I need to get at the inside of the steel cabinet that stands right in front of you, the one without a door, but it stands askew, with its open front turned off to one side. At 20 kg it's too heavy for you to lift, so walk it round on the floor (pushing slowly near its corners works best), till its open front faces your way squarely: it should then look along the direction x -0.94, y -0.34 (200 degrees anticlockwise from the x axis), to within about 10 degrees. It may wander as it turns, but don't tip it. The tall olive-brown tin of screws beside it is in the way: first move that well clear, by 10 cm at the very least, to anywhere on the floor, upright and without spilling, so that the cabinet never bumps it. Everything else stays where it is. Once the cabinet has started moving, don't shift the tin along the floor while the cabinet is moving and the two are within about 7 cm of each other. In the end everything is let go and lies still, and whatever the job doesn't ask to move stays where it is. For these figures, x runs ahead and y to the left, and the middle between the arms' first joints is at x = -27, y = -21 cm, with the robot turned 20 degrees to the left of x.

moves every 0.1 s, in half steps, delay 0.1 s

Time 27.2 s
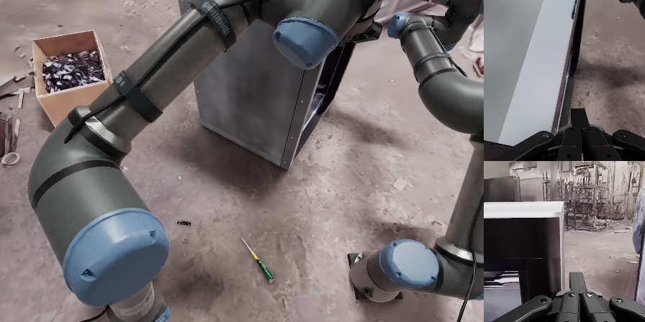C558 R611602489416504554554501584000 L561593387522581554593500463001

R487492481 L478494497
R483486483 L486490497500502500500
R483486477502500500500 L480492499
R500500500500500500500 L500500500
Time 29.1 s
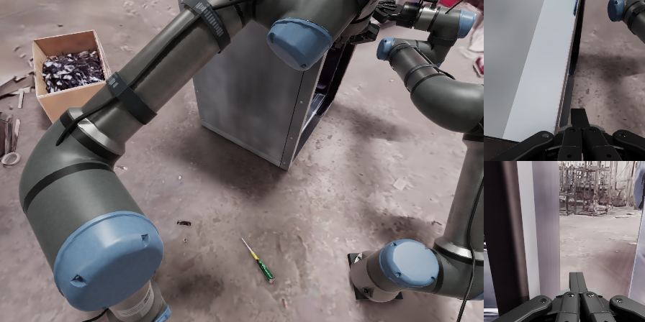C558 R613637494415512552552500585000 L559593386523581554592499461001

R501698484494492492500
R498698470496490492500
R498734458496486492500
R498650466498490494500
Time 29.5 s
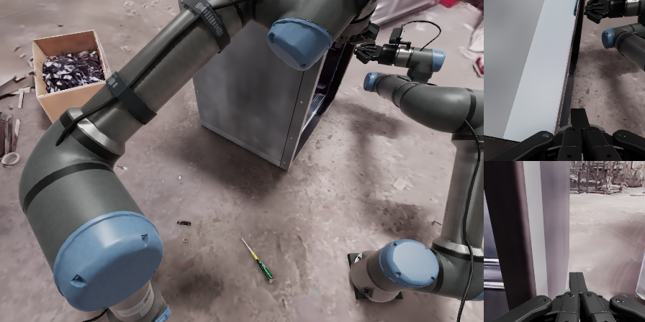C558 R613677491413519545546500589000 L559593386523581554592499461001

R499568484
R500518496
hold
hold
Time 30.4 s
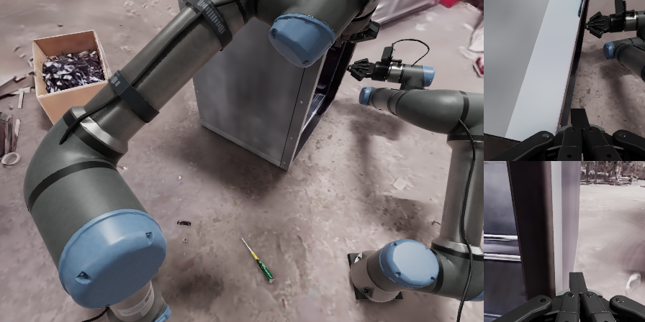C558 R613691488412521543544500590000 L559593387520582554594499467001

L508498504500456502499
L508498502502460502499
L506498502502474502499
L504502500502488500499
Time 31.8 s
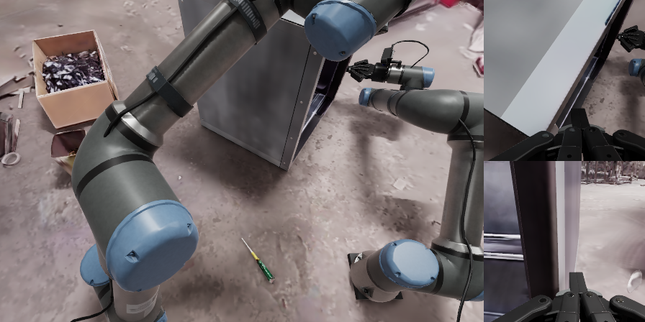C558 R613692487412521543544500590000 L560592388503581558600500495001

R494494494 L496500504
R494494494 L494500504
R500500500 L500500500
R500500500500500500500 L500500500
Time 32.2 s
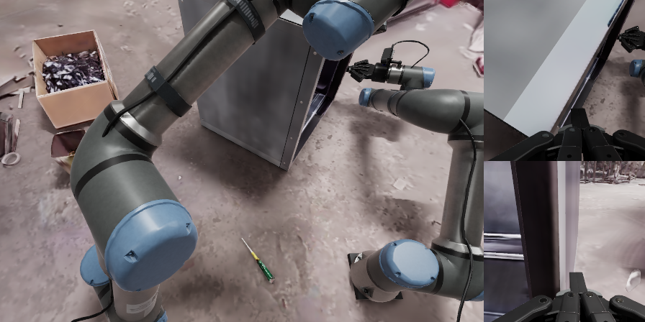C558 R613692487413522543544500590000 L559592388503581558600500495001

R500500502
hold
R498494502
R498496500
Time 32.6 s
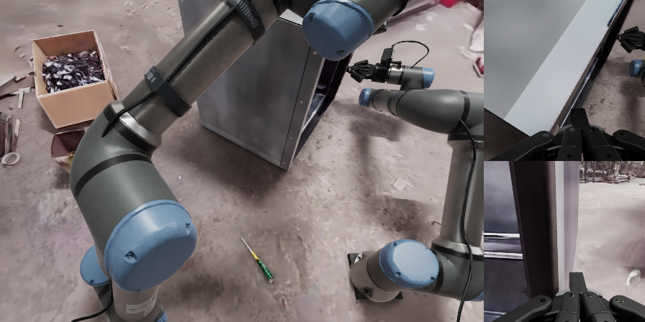C558 R613692487413522543545500590000 L559592388503581558600500495001

R498496500
R498496498 L498502502
R498496498 L496502502
R498498496 L496500504
R496500496 L494496502
R498500496 L496496502
R496500496 L496496502
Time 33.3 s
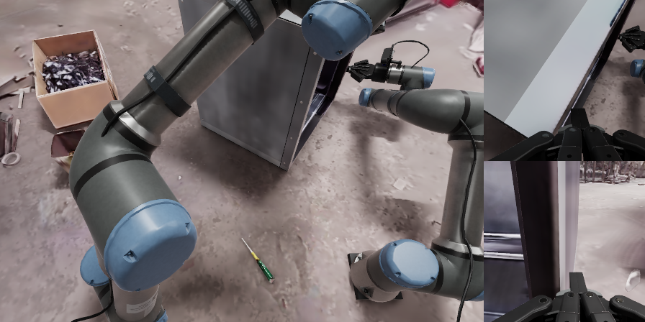C558 R613692487413522544545500589000 L559593389503582558600500494001

R496500496 L496496502
R496500496 L496496500
R496500496 L496496500
R496500496 L496496502
R496500496 L496496502
R496500496 L496496502
R496500496 L496496500
R496498496 L494494502
R492498496 L490492505
R488498495 L488490505
R486496495 L484488507
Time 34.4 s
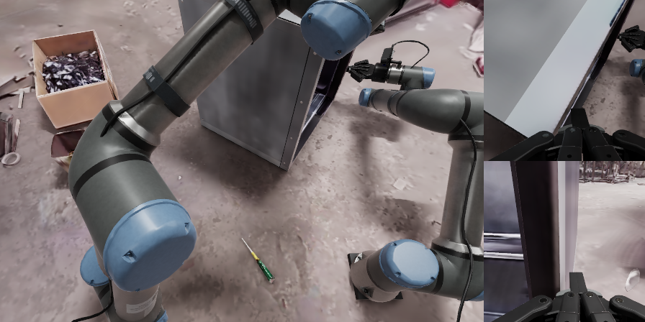C558 R613692487413522544545500589000 L559593389504582558600500494001

R486496493 L482488505
R485496491 L480488505
R487498491500500500500 L480490505502500500500
R487498491 L480490505
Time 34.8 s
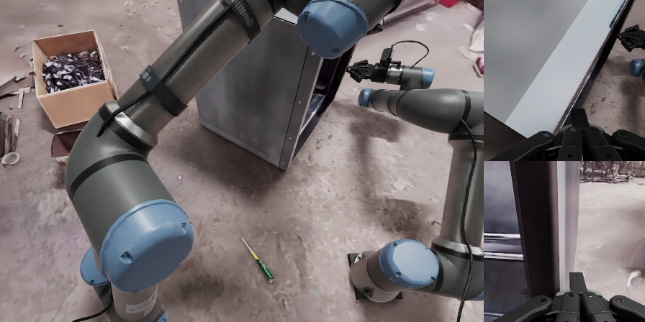C558 R612691486413522544545500589000 L557592388504582557600500494000

R489498491 L480492505
R489498489500500502500 L478492503
R489498489 L478492503500500500500
R489498489 L478492503
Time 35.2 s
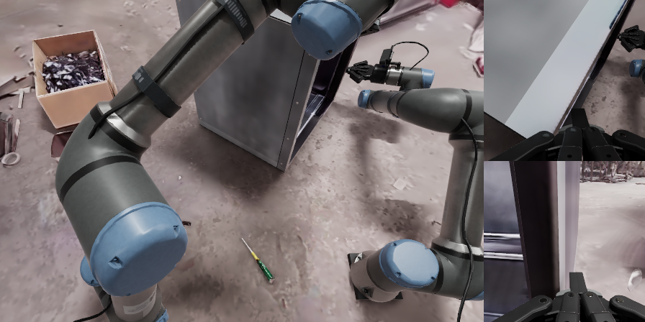C558 R611691485414522546547500588000 L556592388505582557600499493001

R487498489500500500500 L474494501
R487500491 L476492505
R485500489 L466492500
R489500491500500502500 L474490505502500502500
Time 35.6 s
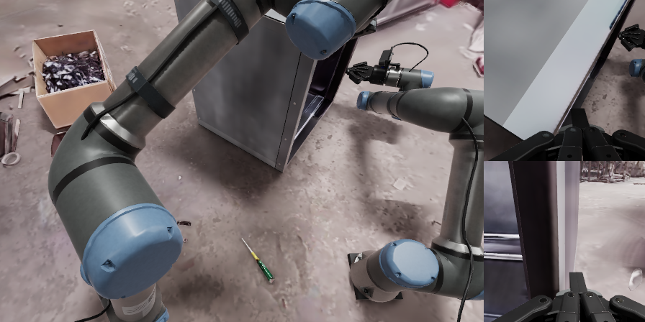C558 R611691484414522547548500588000 L555593388505582556600499492001

R487500489 L462490500
R489500491500502500500 L474490505
R487502491 L464490500500502500499
R490502493 L474488505
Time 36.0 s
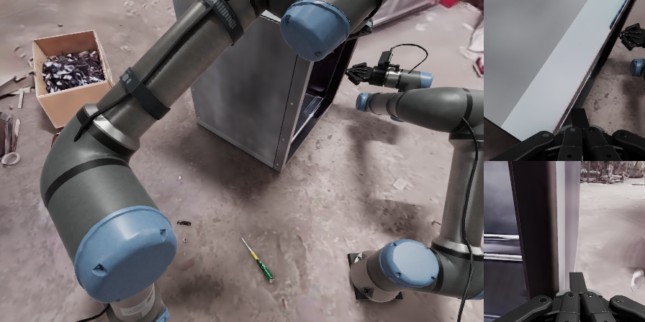C558 R610691483415522548549500587000 L553593388505583556600500491001

R487500491500500502500 L466488500
R491502490 L476492507
R493500490 L472490503500500502499
R491500490 L474488505
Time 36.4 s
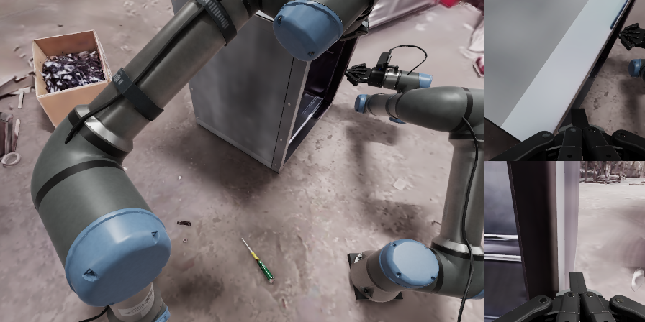C558 R609691482416522549550500587000 L551593387506583555600499490001

R489500491500500500500 L466490504
R492500492 L474490507
R487502491500502500500 L468492504
R490502493 L470490506502498500500
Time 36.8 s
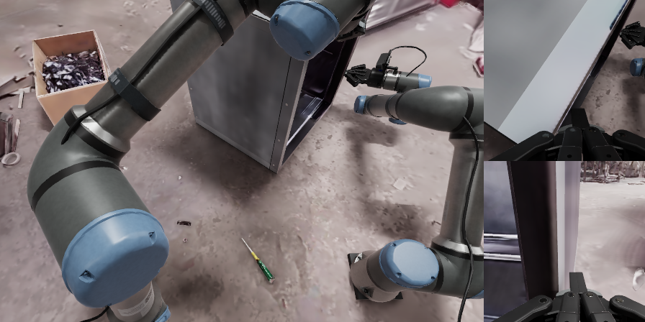C558 R608691480416522550551500586000 L550593387506584555599500489001

R487502491 L466490506
R488500493 L464490508
R487500491500500502500 L464490506
R500500500 L500500500500500500499
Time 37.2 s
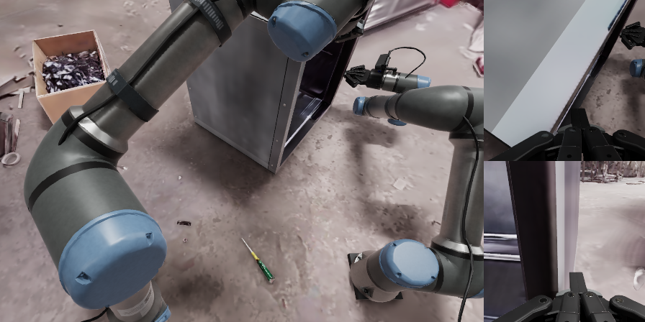C558 R607692480417522551552500586000 L549594387506584554599500489001

L500500500
R509502512 L508500500
R508504508
R506504506
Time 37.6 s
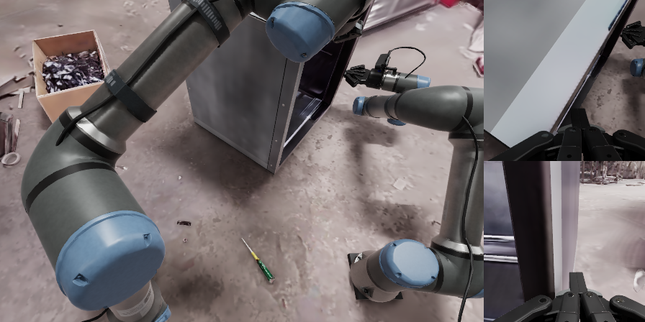C558 R607691480416521551552500586000 L548594387506584554599500489001

R502504500
R502504500
R502504500
hold
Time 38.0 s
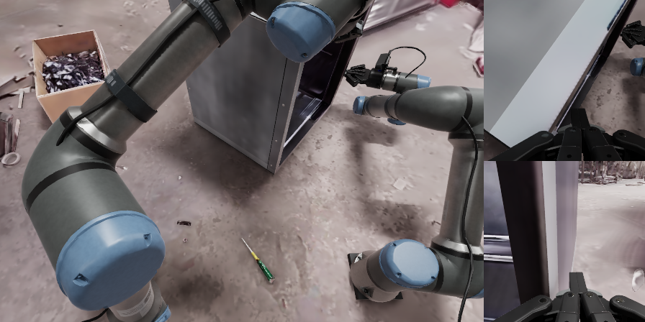C558 R607691481416521551552500586000 L548594386506584554599500489001

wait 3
R502500492 L492494494
R505500486 L485492489
R507498482 L481488487
R499494488 L484494495
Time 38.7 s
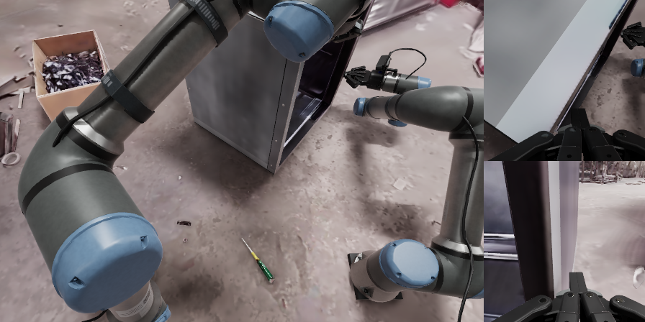C558 R608692479417522551552500586000 L547593385506584555599500489001

R492494494 L488496503
R488494497 L488498507
R486492495 L484496509
R485492491500500498500 L482496509
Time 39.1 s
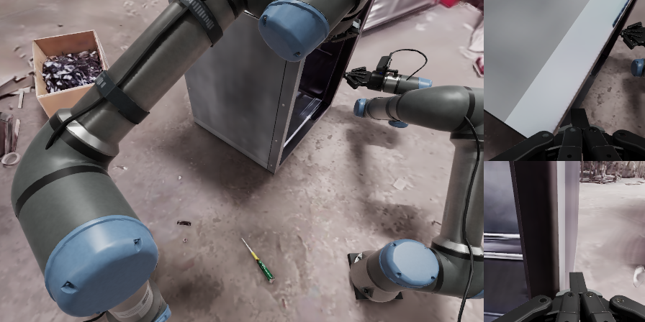C558 R608692478417522551553500585000 L546592385507584554599499488000

R485494489 L480496509
R485494491 L480496507500500500500
R485494491500500502500 L478496507
R481494489 L472498509
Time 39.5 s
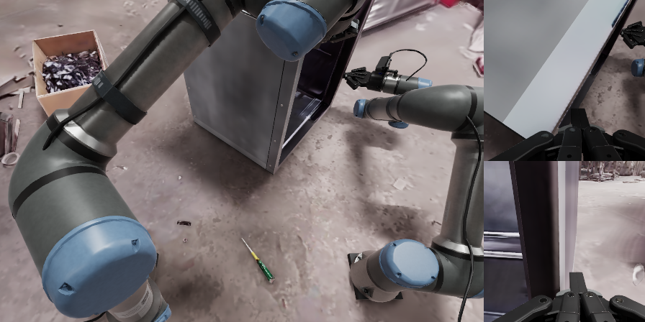C558 R608692477418523552554500584000 L545593385508584553599499487001

R481494489 L472498509
R479494489502498500500 L464498510
R485496491 L474496509502500502500
R483496491 L462498508
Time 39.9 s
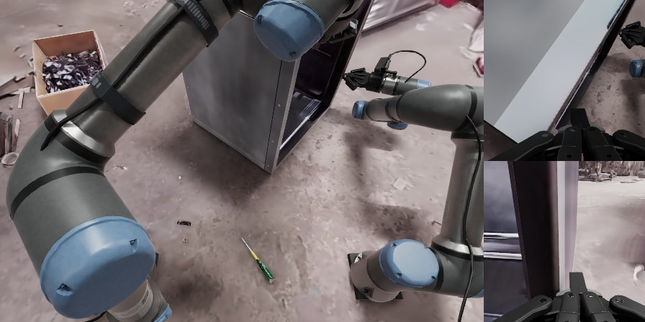C558 R606692476419523553555500584000 L544593385508584553599499487001

R488496493 L478490507
R486496493500500502500 L466498506
R500500500 L500500500500500500500
L500500500
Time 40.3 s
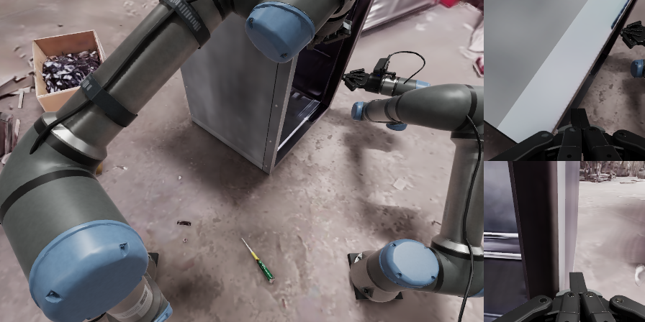C558 R605692475419522554555499583000 L542593385509584553599499486001

R502500502 L506500500
hold
hold
hold
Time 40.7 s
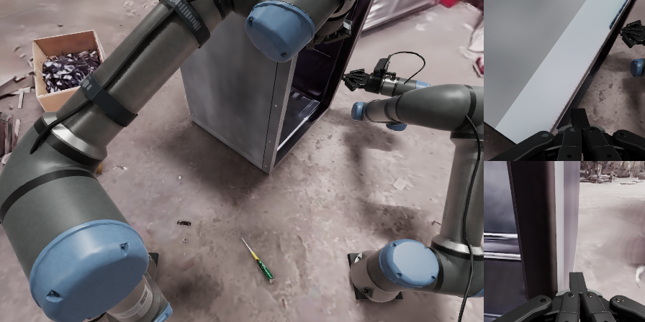C558 R606692475418522554555500584000 L543593385509585553599499486001

hold
R502498500 L496498498
R504496498 L492498496
R504494496 L490496495
R502492496 L490498495
R498494496 L492498498
R494496496 L490500505
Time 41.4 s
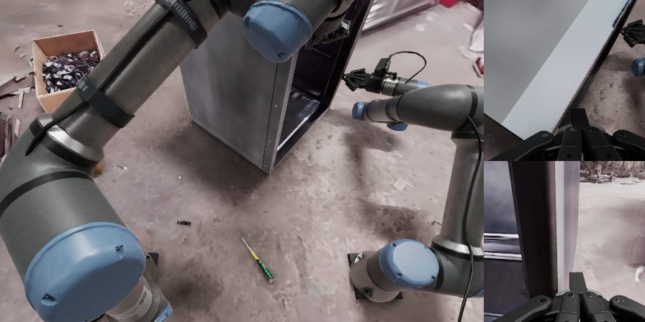C558 R606691475418522554555500584000 L541593384509585553599499486001

R492496498 L494500506
R490496499 L490498507
R488496497500500498500 L488496509
R488496495 L486496509
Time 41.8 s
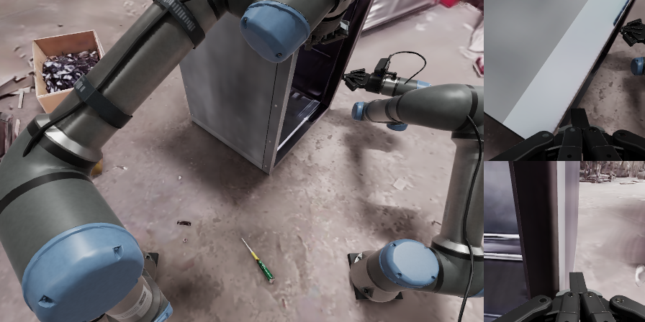C558 R606691475419522554555500583000 L541593384509585552599498485000

R488496495 L486496509
R486496493 L484494509
R488496493 L484494509
R488496493 L484494509
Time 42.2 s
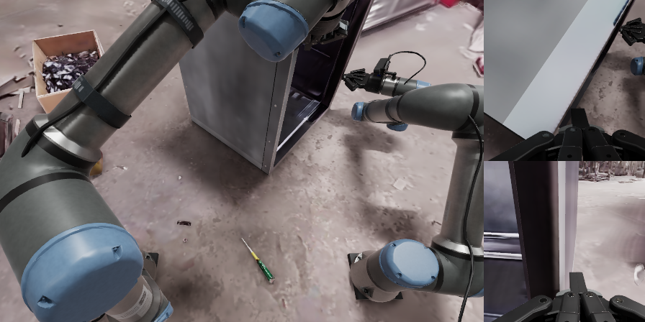C558 R606691475420523555556499583000 L541593384510585552599498484000

R488496493 L484496509
R488496493500500502500 L482494509
R486496493 L480494509
R488496495 L486496507
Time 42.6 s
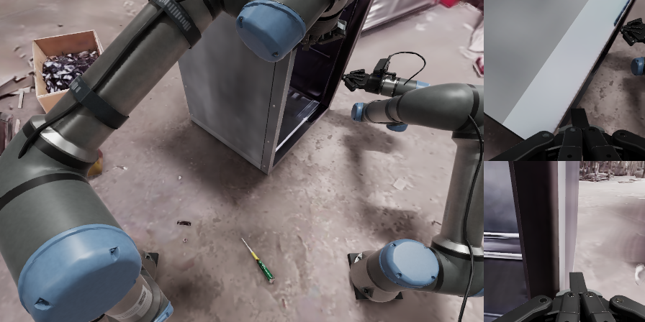C558 R605691474420523555557500582000 L540593384510585552599498484000

R486496493 L484496507
R488496493 L484496507
R487496491 L482496507
R488496493 L484496507
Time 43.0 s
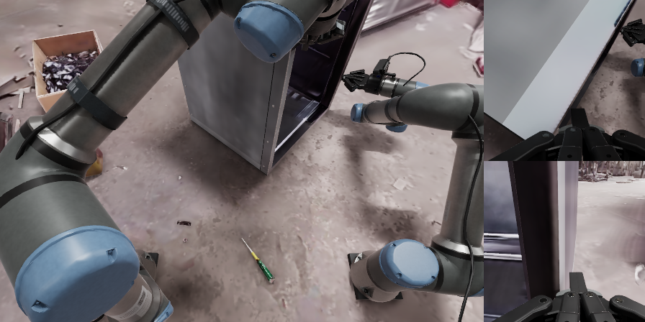C558 R605691474420523556557500582000 L539593383510585552599498485001

R488496493 L480494507
R486496493502498500500 L480494509502500502499
R488496495 L488494507
R488496495 L484496507
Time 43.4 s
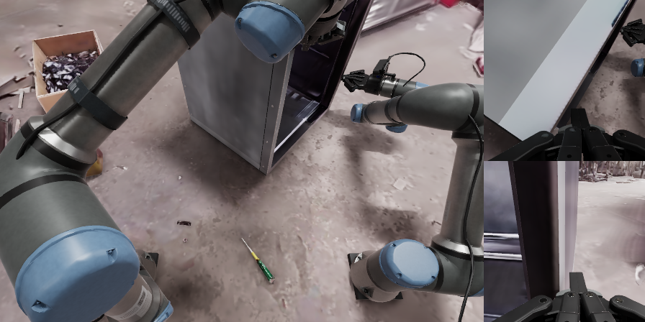C558 R605691473420523556557499582000 L539593383510585552599498484001

R490496495 L490496507
R490496495 L486496507
R490496495 L490498507
R488496497 L490498507
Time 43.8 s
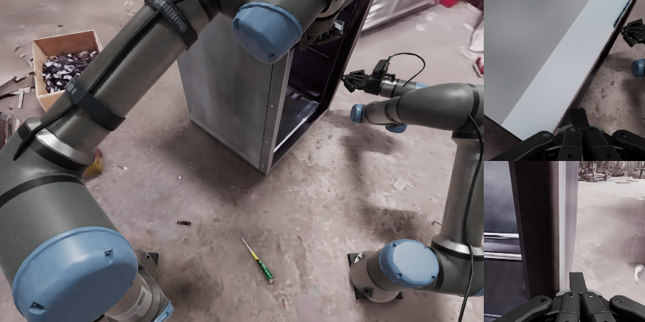C558 R605691473421523556558499582000 L539593384510585552599499484000

R486498497 L490496507
R486498497 L490496507
R500500500500500500500 L500500500500500500500
hold
L502500500
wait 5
R500498498 L496496496
R502496498 L494494494
R498496496 L492494496
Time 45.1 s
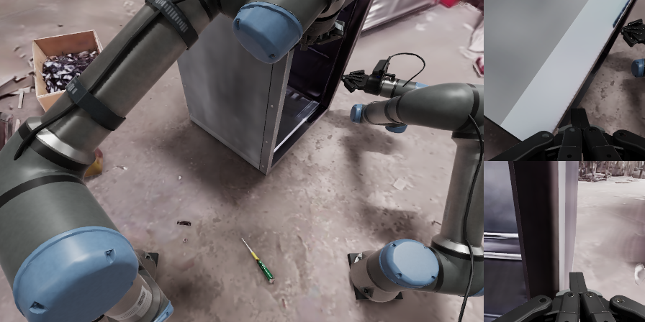C558 R605691473421523556558499582000 L539593383510585552599499484001

R494498496 L492496502
R488498495 L490498507
R482498493 L486498509
R481498491 L484498507
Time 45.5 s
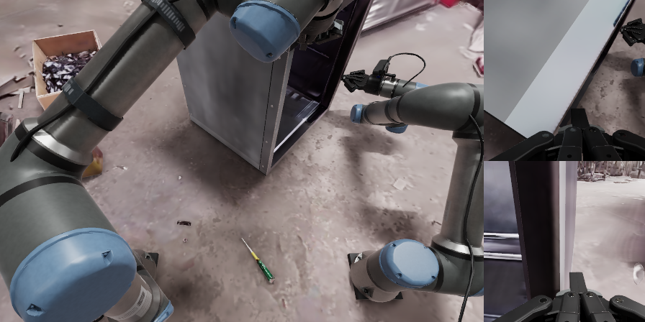C558 R605691473421523557559499581000 L538592383510585552599498483000

R481498487 L482498507
R483500487500500500500 L482498505
R483500485 L478498505500500500500
R479500483 L474498505
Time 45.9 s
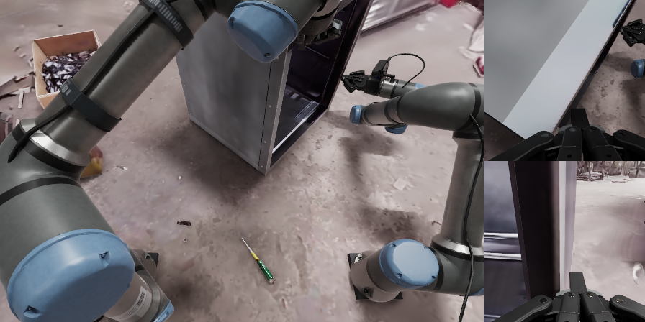C558 R604691473422523558559499581000 L537592383511585551598498483000

R479500479 L474500505
R500500500500500500500 L500500500
R500500500 L500500500500500500500
R509500510 L500504502
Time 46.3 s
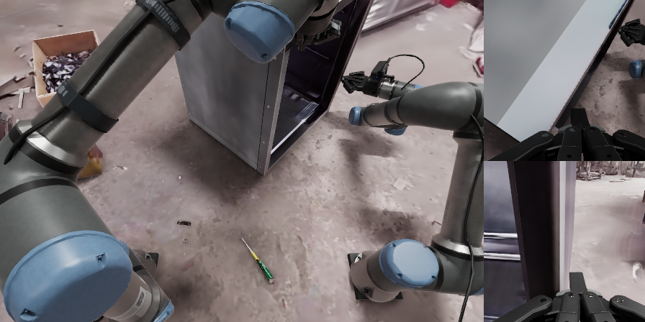C558 R604691472423524559561498579000 L537592383511585551598498482001

R513502515 L502506502
R513504515 L508500502
R506504508
R502504502
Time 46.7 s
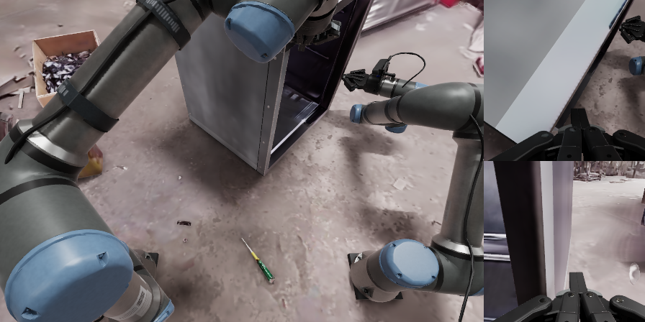C558 R605690474423523559560498580000 L537593383512585551598497482001

R502504502
R499506490 L494502498
R497510480 L490504499
R495508480 L488500501
R493500490 L490496505
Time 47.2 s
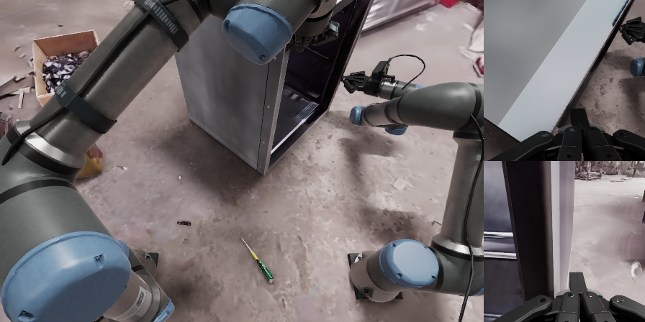C558 R605692472423524559560498580000 L537594383512585551598497482001

R490496495 L490494507
R490496495 L486490509
R488496493 L484490509
R486498493 L482490507
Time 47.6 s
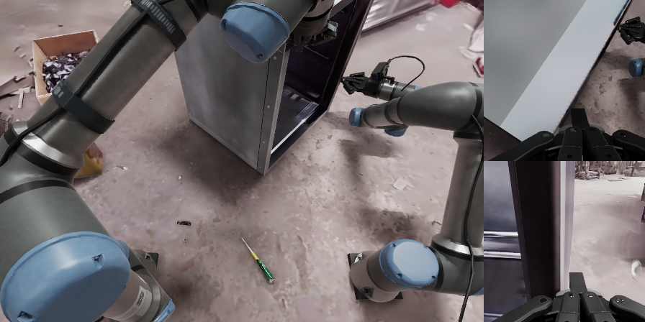C558 R604692471424524560561498579000 L536593383512586550598497481000

R488498493 L482490507
R485498491 L476490509502500500499
R485498489500500502500 L474492509
R485498489 L474494509
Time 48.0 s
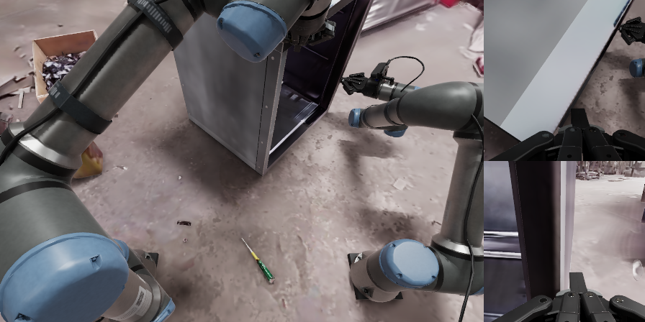C558 R604692470424524560562498579000 L535593382512586550598497481001

R483498487 L466492510
R485498491500500500500 L480496509500500500500
R487498491 L476496509
R483498491 L472496509
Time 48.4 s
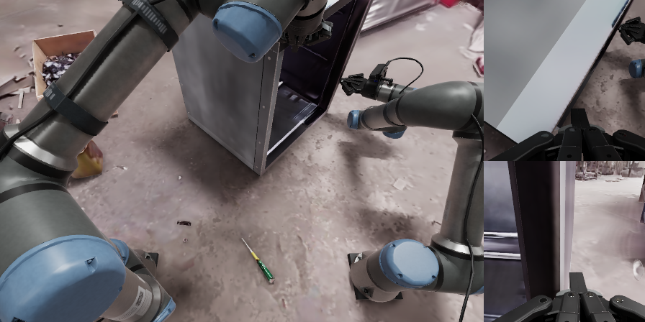C558 R602691469425524561563498578000 L533593382513586549598496479001

R486498493500500500500 L476496509
R483498491 L466496510
R487500491 L476494507502500502500
R487502489 L468498508
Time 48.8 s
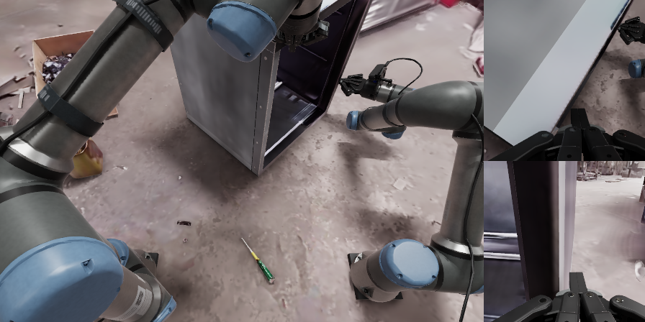C558 R601691468425524562563498577000 L532593383514586548598496479001

R487500491500500500500 L474496509
R485500489 L466498508
R487500491500502500500 L476498509
R485502487 L468498510
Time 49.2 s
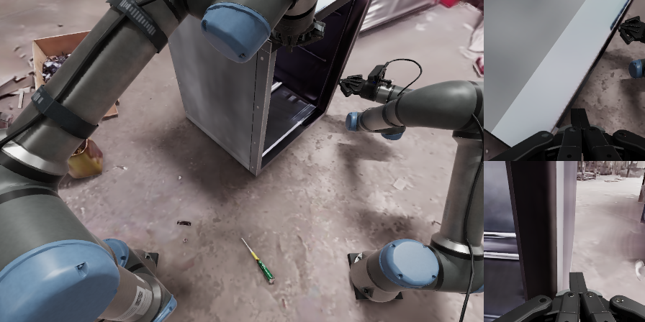C558 R601691467425524562564498577000 L530594382515586548597496478001

R483500487 L472498509500498502500
R481500489500498502500 L466498510
R481498485 L465498512500500504500
R477498485 L462498510
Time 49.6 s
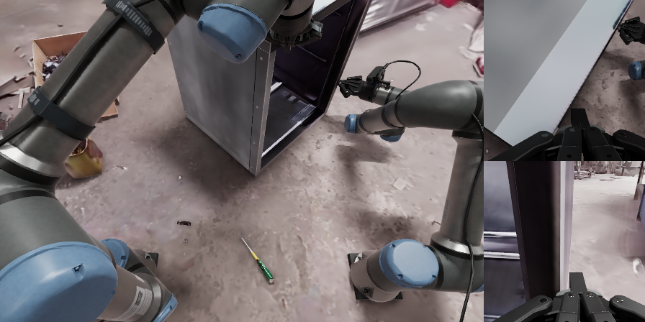C558 R600692467427524564566498575000 L529594382515587548597496477001

R500500500500500500500 L500500500500500500500
R500500500500500500500 L500500500
R504500504 L510500499
R504498504 L504498500
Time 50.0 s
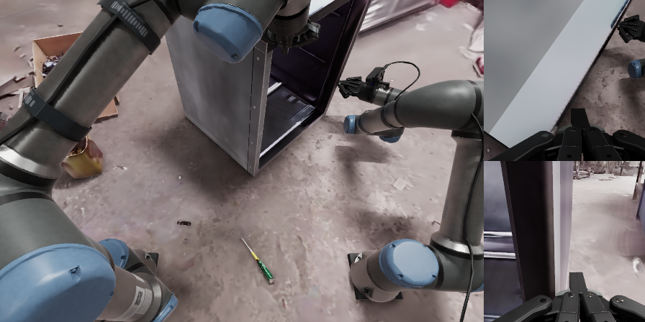C558 R600692466428524565566498575000 L529594382515587547597496477001

R504498506
R502504500
hold
hold
hold
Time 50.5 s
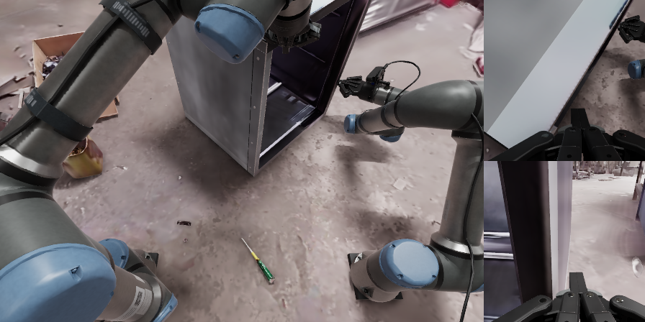C558 R600692467428524565566498575000 L529594382515587547597495477001

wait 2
L500500500498498500499
L500502502496490500499
L500506502492478500499
L500510502490464501499
L498512502490456501499
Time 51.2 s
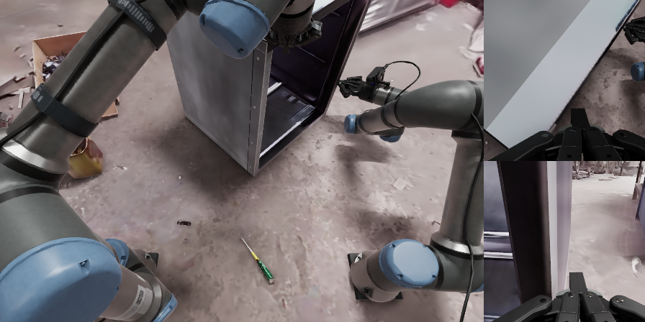C558 R600692467428524565566498575000 L529595382511588546599495486001

L498512502490448503499
L498512502492446504499
L498510502494444506499
L496510500498448506499
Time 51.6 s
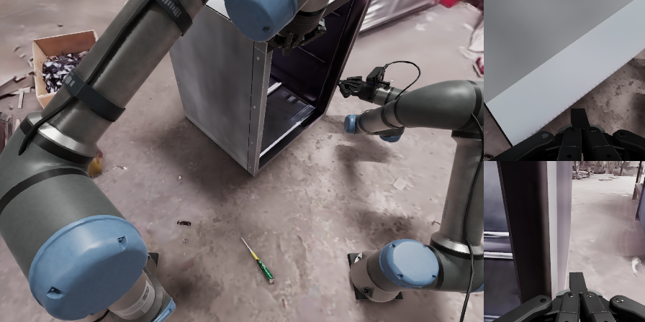C558 R600692467428524565566498575000 L529597383495591542598497518001

L496508500502452506499
L498506498504460504499
L498504498504470504499
L498502498502482502499
